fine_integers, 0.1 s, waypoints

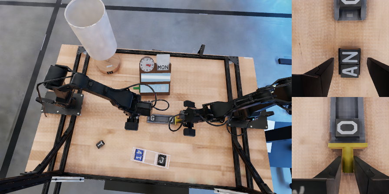R -44 -146 17, 0 50 -86, 100 -1 0, 14. L -42 93 47, 0 -14 -99, -100 2 0, 45. Camera -241 29 905, 34 2 -94, 7 -100 0
-4413,-14585,1654,-19327,-19191,-5228,1391,-4223,9332,4658,21301,-21660,1483,4468

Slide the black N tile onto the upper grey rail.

-4453,-14553,1709,-19303,-19282,-5230,0,-4330,9329,2130,21301,-21691,1443,4588
